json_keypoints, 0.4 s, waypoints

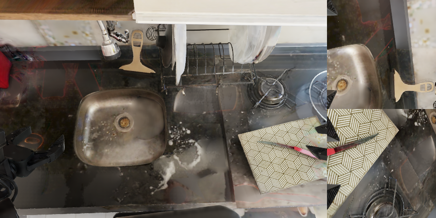R 327 -475 163, 37 43 -82, 79 -61 4, 64. L 367 330 163, 76 -24 -60, -28 -96 4, 103. Camera 144 8 845, 39 -3 -92, -2 -100 2
{"right": {"points": [282.9, -526.7, 262.0, 293.8, -449.3, 161.7, 360.8, -500.5, 164.9]}, "left": {"points": [276.2, 359.4, 235.0, 350.1, 271.2, 164.8, 384.4, 389.2, 160.3]}}

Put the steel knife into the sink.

{"right": {"points": [286.6, -537.6, 263.1, 281.8, -473.2, 156.1, 343.6, -505.3, 156.7]}}
